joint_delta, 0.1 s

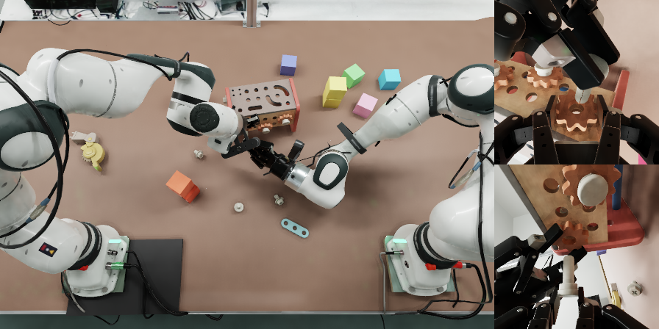R joints -15 73 58 -138 150 108 -129, 322 32 130, 56 83 4, -18 17 -97, 25. L joints -27 21 -21 -127 71 167 51, 394 31 118, 39 -28 -88, -21 90 -38, 51. Camera -87 27 1040, 35 0 -94, 0 -100 0

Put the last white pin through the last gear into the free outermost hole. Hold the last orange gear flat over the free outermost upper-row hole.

R497499499502501503507475 L500500500500500500500460
